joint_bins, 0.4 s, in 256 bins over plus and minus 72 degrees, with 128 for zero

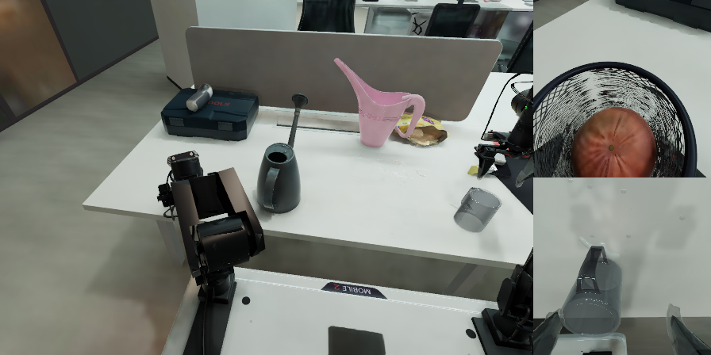R joints -12 111 106 -88 0 -9, 345 -382 140, -10 0 -100, -6 -100 0, 88. L joints 31 53 11 13 2 0, 254 451 77, 73 43 -53, 50 -86 0, 82. Camera -307 144 622, 75 11 -65, 15 -99 0

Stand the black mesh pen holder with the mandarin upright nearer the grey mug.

128 128 128 128 128 128 254 110 118 157 90 125 127 194
